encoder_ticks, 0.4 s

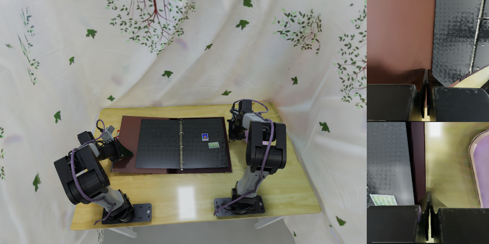R joints -10 98 53 -28 -12 -4, 311 -254 20, 33 15 -93, -5 -98 -18, 0. L joints 29 88 36 -22 48 11, 263 237 45, 54 -56 -63, -3 -76 65, 0. Camera -169 -17 908, 56 -1 -83, -6 -100 -3
1930,3160,2650,1732,1912,2004,0,2380,3047,2462,1803,2597,2173,0

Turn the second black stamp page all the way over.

1962,3156,2644,1747,1923,2040,0,2384,2962,2574,1563,2606,2157,0
